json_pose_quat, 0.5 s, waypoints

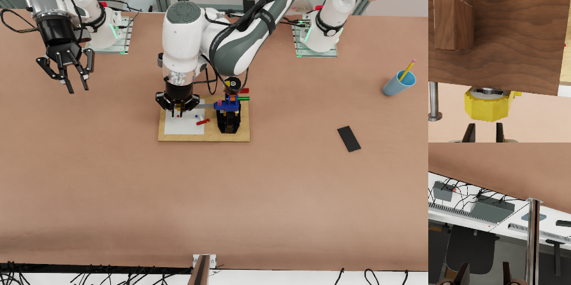R 505 -344 393, 82 25 -51, -35 93 -11, 35. L 500 -101 235, 18 -17 -97, -4 98 -18, 24. Camera 840 27 936, -32 0 -95, -1 100 0
{"right": {"position": [0.505, -0.344, 0.393], "rotation": [0.496, -0.184, 0.848, 0.043], "gripper": 0.035}, "left": {"position": [0.500, -0.101, 0.235], "rotation": [0.086, -0.029, 0.992, -0.090], "gripper": 0.024}}

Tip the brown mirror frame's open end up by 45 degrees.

{"right": {"position": [0.497, -0.326, 0.418], "rotation": [0.455, -0.463, 0.758, -0.056], "gripper": 0.036}, "left": {"position": [0.500, -0.101, 0.234], "gripper": 0.023}}
